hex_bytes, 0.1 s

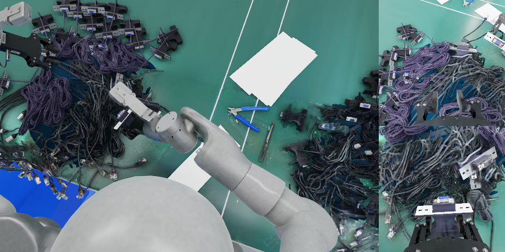R -168 905 362, -56 72 40, 58 0 82, 41. L -369 795 511, 69 72 13, 16 2 -99, 32. Camera 1044, 0 93 36, 100 0 0

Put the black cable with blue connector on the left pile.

7837CB8398027857E3FFF7FA7F97FE80C8107F6874
